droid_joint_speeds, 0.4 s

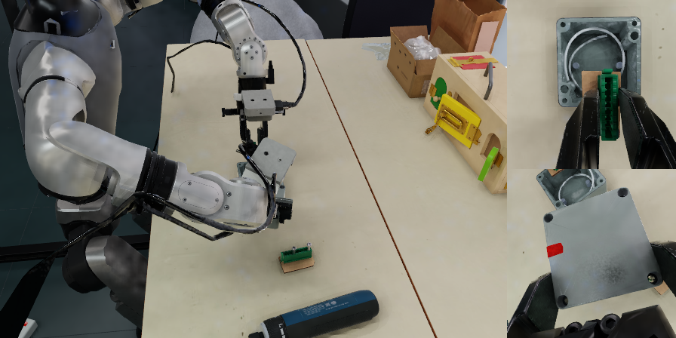R joints -58 -88 71 15 56 -7 66, 268 -213 90, 16 67 -72, 97 -26 -2, 75. L joints -108 32 -102 8 -82 36 -26, 279 -49 71, 1 -48 -88, -100 -5 2, 14. Camera 224 -698 580, 6 76 -65, 100 -8 1

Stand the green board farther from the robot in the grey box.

[0.00, 0.00, 0.00, 0.00, 0.00, 0.00, 0.00, 0.25, 0.00, 0.00, 0.01, -0.01, 0.00, 0.01, 0.00, 1.00]
